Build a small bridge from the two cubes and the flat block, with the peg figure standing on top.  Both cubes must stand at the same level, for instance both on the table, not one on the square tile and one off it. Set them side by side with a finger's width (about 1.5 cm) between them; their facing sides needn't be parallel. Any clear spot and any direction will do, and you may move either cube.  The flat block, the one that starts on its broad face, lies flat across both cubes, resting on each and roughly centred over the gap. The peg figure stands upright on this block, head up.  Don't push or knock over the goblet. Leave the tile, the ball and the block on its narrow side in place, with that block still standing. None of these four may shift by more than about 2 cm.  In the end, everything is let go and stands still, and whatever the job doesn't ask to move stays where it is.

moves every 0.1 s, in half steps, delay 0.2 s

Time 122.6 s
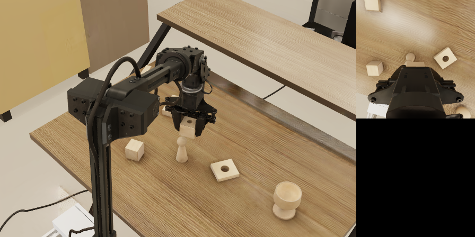C543 R504659417501600501407501536031

R435522535
R438530532
R442538532
R448544529
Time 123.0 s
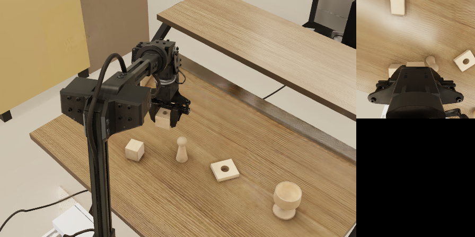C543 R492660423501600501407501537031

R468534517
R478534512
R484540511500502500490
R483544509
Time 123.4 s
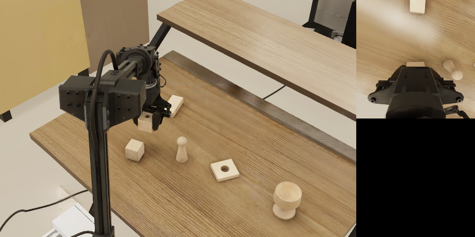C543 R484667428501600500407501536031

R486532504
R490528500
R494528499
R496530499
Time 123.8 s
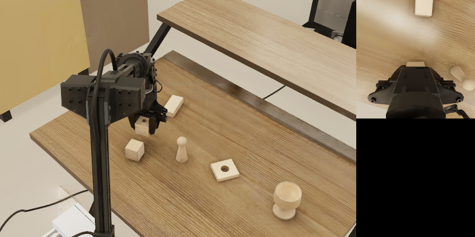C543 R482672430501600501407501536031

R493530495
R493528495
R493520495
R495522495
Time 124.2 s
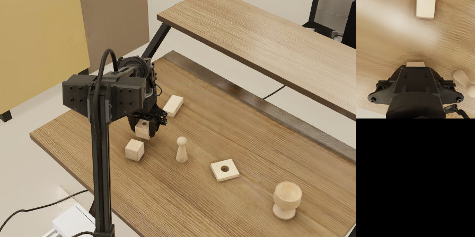C543 R482675430502600502407501536031

R495524495
R495522493
R495518493
R495514495
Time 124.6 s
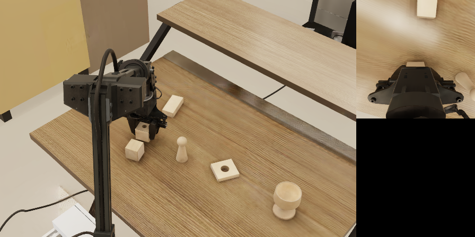C543 R482677430502600502407501536031

R495512495
R495512495
R495512495
R497508496
R498504498
